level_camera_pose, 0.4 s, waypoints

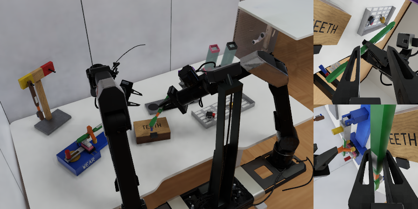R 11 793 925, -79 60 15, 57 80 -18, 15. L -82 752 922, 67 60 44, 30 -76 58, 35. Camera 922, -1 65 76, 100 1 0
R503698481421560515557580482015 L479688481567560544530424558035

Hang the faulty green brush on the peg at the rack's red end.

R504702468421561493561580502000 L485691475572563530550424542037
